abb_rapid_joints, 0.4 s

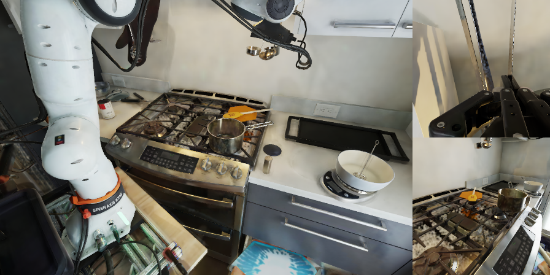R joints -22 13 9 -91 98 136 -98, 806 -69 592, 86 50 -7, -48 86 17, 3. Camera -65 -522 661, 57 56 -60, 68 -73 -3
MoveAbsJ [-22.3,12.9,9.2,-91.2,97.6,136.4,-97.5], vmax, fine, tool0;
g_MoveTo 2.6;

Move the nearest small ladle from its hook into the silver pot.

MoveAbsJ [-25.1,12.7,8.6,-90.5,93.8,120.3,-71.3], vmax, fine, tool0;
g_MoveTo 0.0;
